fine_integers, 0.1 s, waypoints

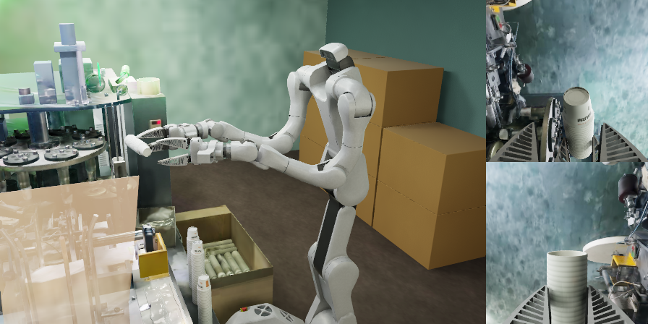R 617 -109 579, 94 33 -1, 1 -6 -100, 41. L 551 -24 562, 95 -31 -1, 1 -3 100, 71. Base. Camera 756 1666 1132, -28 -90 -34, -95 30 0
61731,-10906,57878,-13911,9240,-10009,4114,55116,-2392,56204,13695,9696,9930,7073,0,0,0

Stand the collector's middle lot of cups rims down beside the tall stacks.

61697,-10431,57258,-13623,9413,-9621,3930,55290,-2827,56412,13568,9757,9873,7228,-76,-41,0
